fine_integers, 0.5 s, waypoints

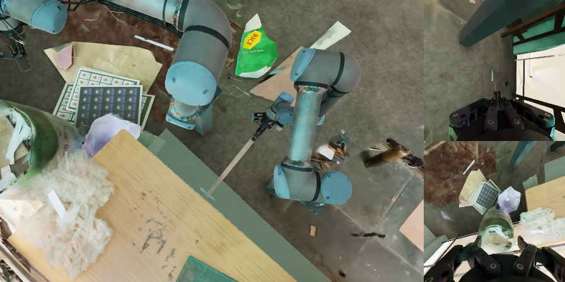R 370 -709 1185, 35 -17 -92, 35 94 -4, 88. L -80 -2 442, 73 2 -68, 68 2 73, 4. Camera 285 -5 1968, -13 -11 -99, -65 76 0
36986,-70897,118465,4824,27114,-1529,8760,-8000,-231,44162,17138,17606,7675,381

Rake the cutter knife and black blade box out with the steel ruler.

36973,-70898,118476,4828,27112,-1534,8737,-11659,-306,46002,17408,17895,7299,3
